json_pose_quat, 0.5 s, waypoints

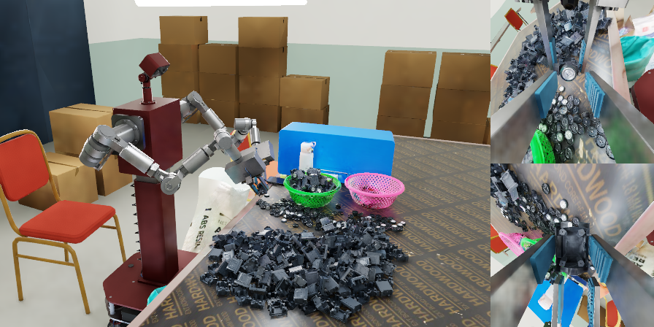R 524 -14 137, 45 35 -82, -87 -5 -50, 40. L 504 34 158, 35 -72 -60, -89 -6 -45, 34. Camera 1034 -1616 863, -32 88 -34, 94 34 0
{"right": {"position": [0.524, -0.014, 0.137], "rotation": [0.293, -0.724, 0.622, -0.059], "gripper": 0.040}, "left": {"position": [0.504, 0.034, 0.158], "rotation": [0.117, 0.586, -0.675, 0.433], "gripper": 0.034}}

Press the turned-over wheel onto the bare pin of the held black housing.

{"right": {"position": [0.523, -0.010, 0.141], "rotation": [0.313, -0.857, 0.396, -0.106], "gripper": 0.000}, "left": {"position": [0.492, 0.125, 0.108], "rotation": [0.080, 0.762, -0.602, 0.222], "gripper": 0.038}}
